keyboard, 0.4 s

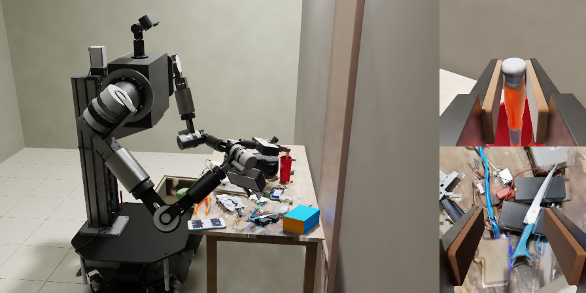R 137 786 1581, 32 84 43, 81 0 -59, 39. L 330 748 2008, 92 24 31, 32 0 -95, 14. Camera 913, 0 34 94, 100 0 0

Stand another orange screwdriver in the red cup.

L> f14 s1 x3
